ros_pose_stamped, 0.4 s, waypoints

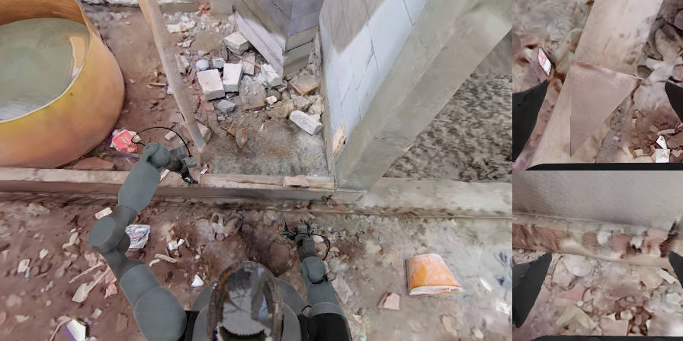R 423 -206 265, 81 13 -58, 14 -99 -3, 92. L 620 294 353, 13 -32 -94, -93 -36 -1, 92. Camera 70 -11 1577, 43 0 -90, 3 -100 1
right_pose: {position: {x: 0.4229, y: -0.2060, z: 0.2646}, orientation: {x: -0.886, y: -0.055, z: -0.457, w: 0.046}}
right_gripper: {position: 0.0922}
left_pose: {position: {x: 0.6201, y: 0.2936, z: 0.3529}, orientation: {x: 0.812, y: -0.556, z: 0.147, w: 0.097}}
left_gripper: {position: 0.0922}

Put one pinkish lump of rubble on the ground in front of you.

left_pose: {position: {x: 0.6242, y: 0.2804, z: 0.3151}, orientation: {x: 0.812, y: -0.557, z: 0.146, w: 0.096}}
